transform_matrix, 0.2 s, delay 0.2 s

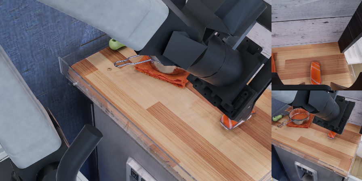R 310 -59 66, 71 -7 -71, -9 -100 0, 55. Camera -107 -329 571, 45 54 -71, 77 -64 0
matrix: 0.703 -0.093 0.705 0.310 -0.065 -0.996 -0.066 -0.059 0.708 0.001 -0.706 0.066; gripper: 0.055

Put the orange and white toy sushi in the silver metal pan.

matrix: 0.688 -0.046 0.724 0.331 -0.034 -0.999 -0.031 -0.057 0.725 -0.003 -0.689 0.036; gripper: 0.056
